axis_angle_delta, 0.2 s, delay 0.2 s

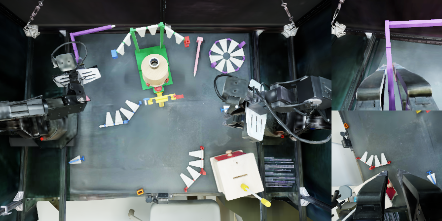R -1 -178 320, -19 45 -87, 90 -27 -34, 14. L 242 323 139, 84 25 -48, 25 -97 -6, 8. Camera -20 6 857, 9 -2 -100, -1 -100 2

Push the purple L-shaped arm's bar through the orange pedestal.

right position: -0.3 0.9 0.8; rotation: -0.08 0.92 -0.39 4.8; gripper: 1.5
left position: 0.0 -0.5 3.3; rotation: -0.78 -0.43 -0.46 1.2; gripper: 0.0
